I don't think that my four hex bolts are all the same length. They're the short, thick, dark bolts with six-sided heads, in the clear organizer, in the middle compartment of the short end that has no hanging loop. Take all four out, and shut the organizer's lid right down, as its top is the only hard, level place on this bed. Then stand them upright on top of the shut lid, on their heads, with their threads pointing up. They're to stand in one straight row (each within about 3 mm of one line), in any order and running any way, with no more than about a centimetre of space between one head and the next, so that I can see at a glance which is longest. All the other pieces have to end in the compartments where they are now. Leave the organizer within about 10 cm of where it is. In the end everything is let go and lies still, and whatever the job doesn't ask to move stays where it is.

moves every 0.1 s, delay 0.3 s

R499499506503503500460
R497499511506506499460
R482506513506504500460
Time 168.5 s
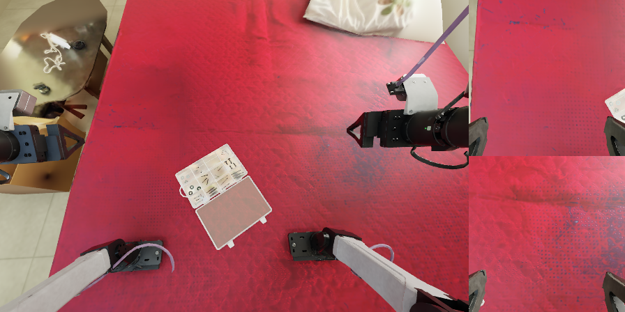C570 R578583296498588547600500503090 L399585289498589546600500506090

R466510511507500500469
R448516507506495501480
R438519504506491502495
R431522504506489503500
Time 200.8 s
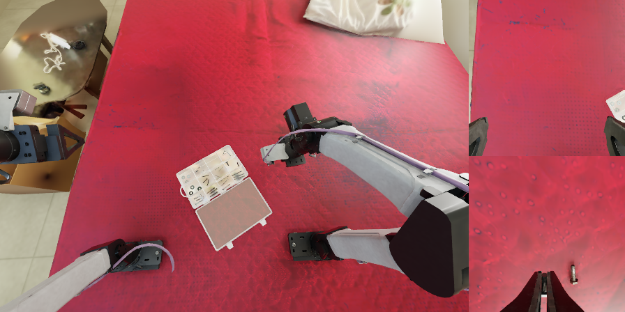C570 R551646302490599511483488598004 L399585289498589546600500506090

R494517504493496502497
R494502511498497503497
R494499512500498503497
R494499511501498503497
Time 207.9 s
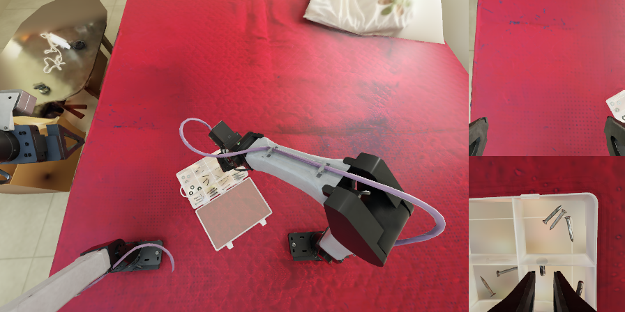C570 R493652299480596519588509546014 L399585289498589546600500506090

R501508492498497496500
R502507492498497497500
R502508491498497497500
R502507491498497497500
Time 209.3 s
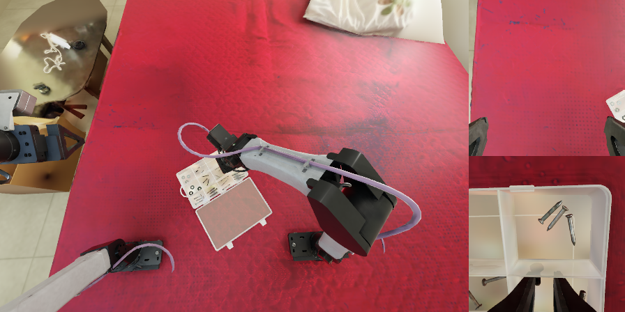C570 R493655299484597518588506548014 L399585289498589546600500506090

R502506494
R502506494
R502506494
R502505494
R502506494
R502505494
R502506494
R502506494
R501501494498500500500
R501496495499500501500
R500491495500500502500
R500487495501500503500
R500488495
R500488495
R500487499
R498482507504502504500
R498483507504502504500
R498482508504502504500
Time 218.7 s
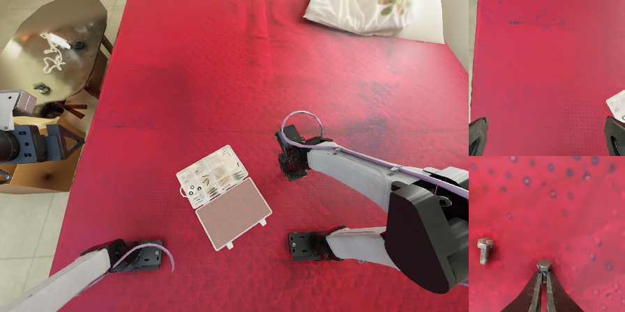C570 R553657291516598508531503405004 L399585289498589546600500506090

R504496504503500498500
R504496503502500498500
R503496503
R502497502
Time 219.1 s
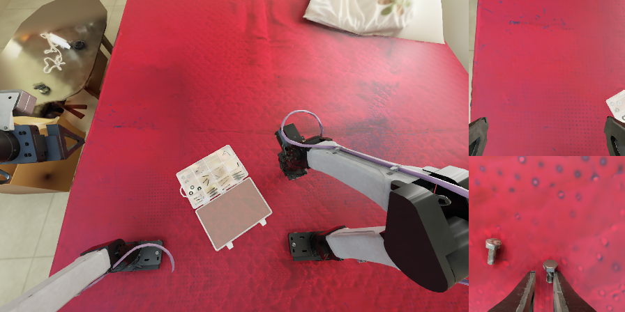C570 R553657293516598510531505405014 L399585289498589546600500506090

R501497502
R500497501
R500497501
R500497501
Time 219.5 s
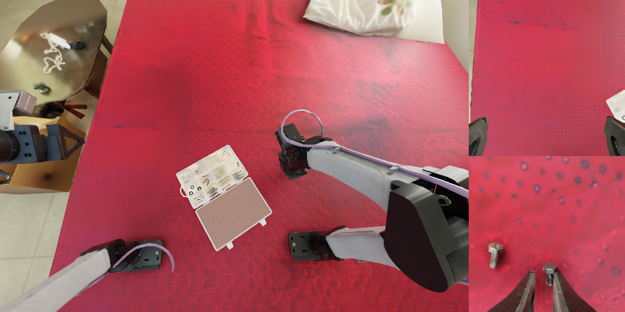C570 R554656293518598511531505405014 L399585289498589546600500506090

R500498501
R499498501
R499498501
R499498501
R499498501
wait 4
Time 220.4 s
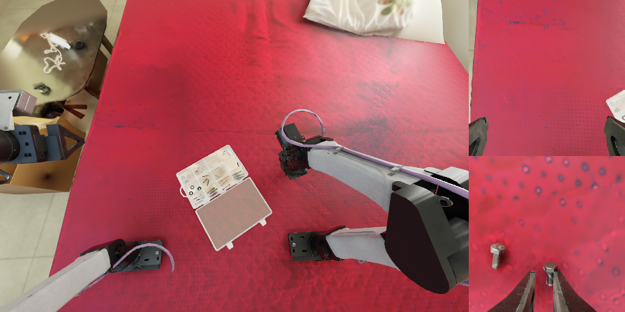C570 R554656293518598512531505405014 L399585289498589546600500506090

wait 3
R500494500503500501500
R499487500506500502500
R497473496510493505500
R496465489511487507500
R488467484507476507509
R479473484503466506509
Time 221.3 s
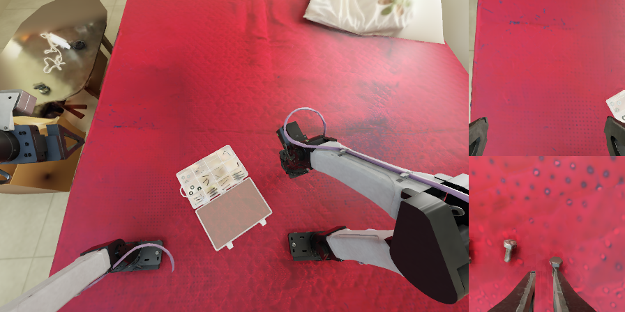C570 R553651295515597519532513406014 L399585289498589546600500506090

R470491485495458501505
R462502486489453497500
R457505491487451494500
R455505495487450493500
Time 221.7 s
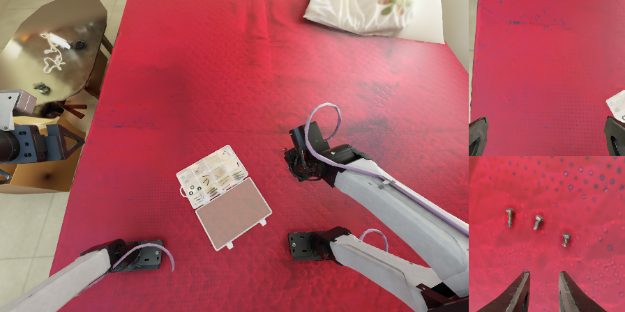C570 R550638292503595530553524419022 L399585289498589546600500506090

R457506496488450491500
R459506495488450490500
R459506496489450489500
R459506496490449488500
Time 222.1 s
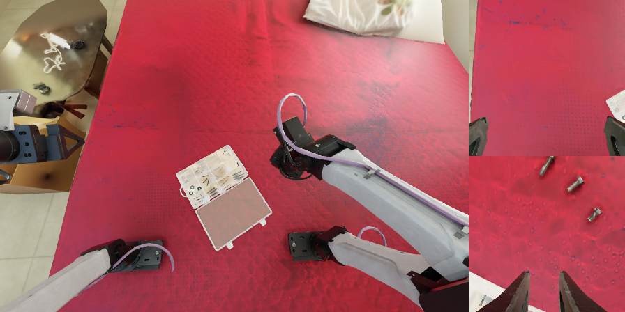C570 R536638292498598520587512451022 L399585289498589546600500506090

R457507497491450488500
R457507499493451487500
R456508501495457488500
R455508502498462490500
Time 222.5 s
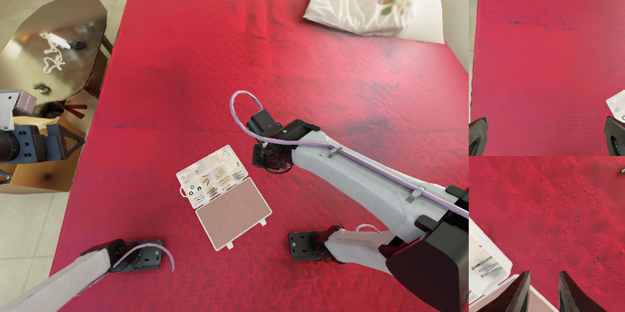C570 R521637294500599512600501499022 L399585289498589546600500506090

R460512501498472492500
R465517501498480494500
R479527499496489493500
R490536499494494492500
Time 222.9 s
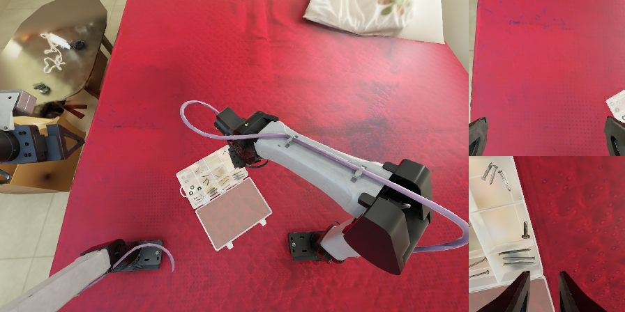C570 R505636296503599512592493538022 L399585289498589546600500506090

R497535497493497493500
R499530497494498494500
R498519497496498497500
R498513498497499498500
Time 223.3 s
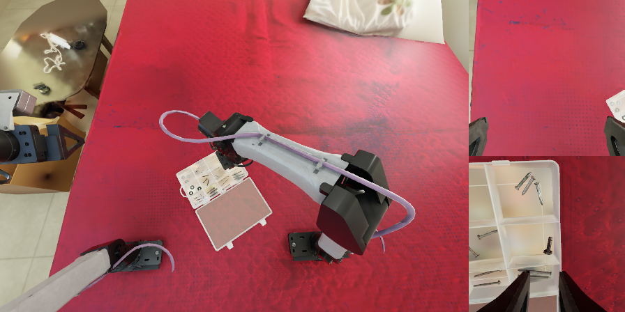C570 R500643297508599509588489546022 L399585289498589546600500506090

R498511498
R498511498
R499512497497499498500
R499513497497499498500
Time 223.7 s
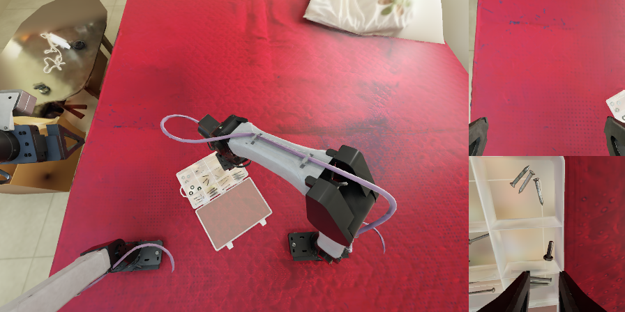C570 R500644297509599508588489547022 L399585289498589546600500506090

R499512497
R499507497
R498502498
R497500499
